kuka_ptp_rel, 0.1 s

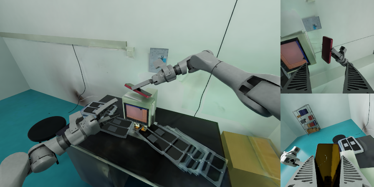R joints 0 -33 -56 -65 51 -47 61, 504 46 434, 9 88 -47, 89 -28 -37, 83. L joints 86 15 -27 -107 -90 65 -25, 358 146 387, 66 -73 16, -31 -7 95, 119. Base. Camera -111 27 751, 86 -1 -51, 0 -100 1

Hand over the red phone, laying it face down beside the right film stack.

R: PTP_REL {A1 -2.94, A2 -1.88, A3 2.69, A4 -1.90, A5 3.43, A6 -1.21, A7 -1.82}
R: GRIP(42.2)
L: PTP_REL {A1 0.22, A2 0.54, A3 0.23, A4 0.03, A5 -0.22, A6 -0.47, A7 0.00}
